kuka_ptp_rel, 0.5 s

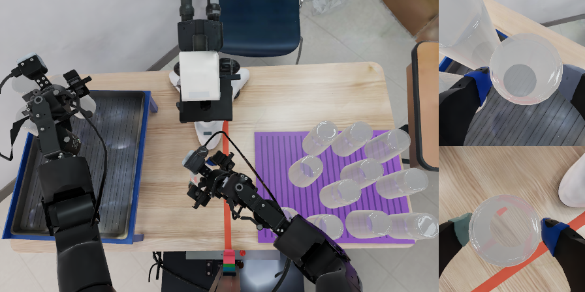R joints 25 8 -52 83 23 6 -43, 291 74 107, 35 50 -79, 82 -57 0, 66. L joints -63 -29 10 31 -23 13 43, 487 418 243, 60 40 -69, 54 -84 -2, 60. Camera 141 -13 868, 29 4 -96, 0 -100 -5

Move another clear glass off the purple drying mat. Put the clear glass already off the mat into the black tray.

R: PTP_REL {A1 -0.97, A2 5.18, A3 0.10, A4 5.18, A5 1.79, A6 2.75, A7 -0.48}
R: GRIP(87.0)
L: PTP_REL {A1 6.55, A2 -0.68, A3 -1.87, A4 12.07, A5 -1.24, A6 5.20, A7 7.04}
L: GRIP(79.2)
